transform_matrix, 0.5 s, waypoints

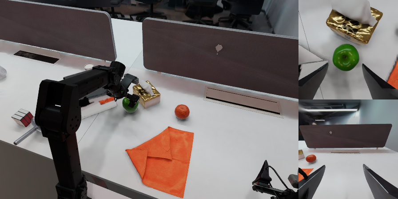R 246 -296 180, 100 2 3, 2 -100 1, 88. L 444 293 82, 38 -13 -91, -28 -96 2, 87. Camera -72 19 697, 66 21 -73, 30 -95 0
right matrix: -0.026 0.019 0.999 0.246 0.006 -1.000 0.019 -0.296 1.000 0.006 0.026 0.180; gripper: 0.088
left matrix: 0.880 -0.281 0.382 0.444 -0.248 -0.959 -0.134 0.293 0.404 0.023 -0.914 0.082; gripper: 0.087

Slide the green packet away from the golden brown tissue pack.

right matrix: -0.027 0.020 0.999 0.246 0.006 -1.000 0.020 -0.296 1.000 0.006 0.027 0.180
left matrix: 0.877 -0.281 0.389 0.459 -0.248 -0.960 -0.134 0.289 0.411 0.021 -0.911 0.050; gripper: 0.088
